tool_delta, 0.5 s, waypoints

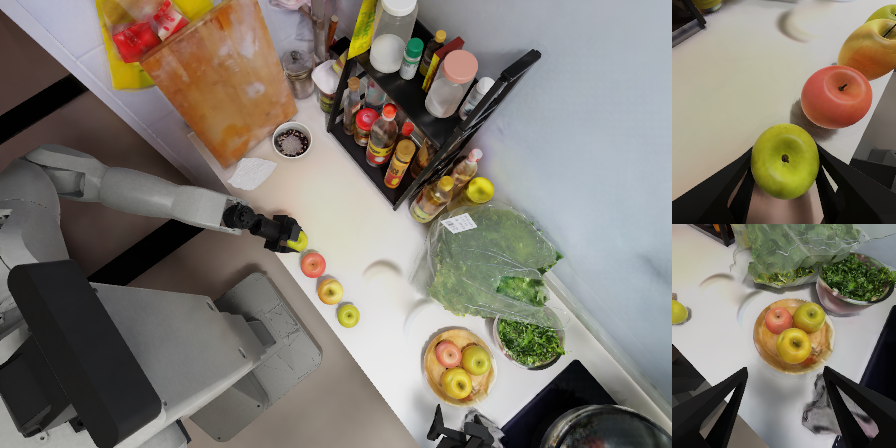R 297 970 -246, 18 70 69, 97 0 -25, 89. L -113 1080 206, 67 72 -18, -26 0 -97, 58. Camera 1110, 0 97 23, 100 0 0

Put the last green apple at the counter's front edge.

R500500500500500500501 L501499495500500500519
